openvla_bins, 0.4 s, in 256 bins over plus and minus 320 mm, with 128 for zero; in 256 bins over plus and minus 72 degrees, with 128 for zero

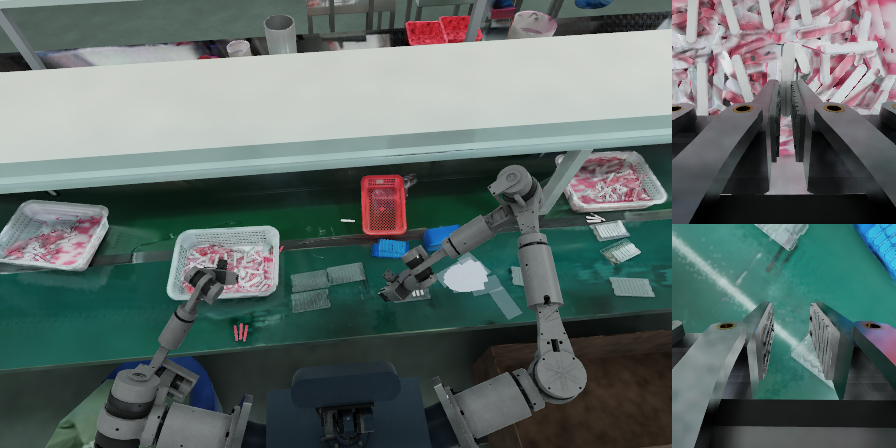R 164 203 1310, -19 20 96, 70 -66 28, 25. L -348 180 1366, 5 16 99, 100 7 -6, 7. Camera 1295, -1 -56 -83

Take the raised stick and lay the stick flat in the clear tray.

120 126 123 132 119 114 86 131 126 121 128 135 138 8
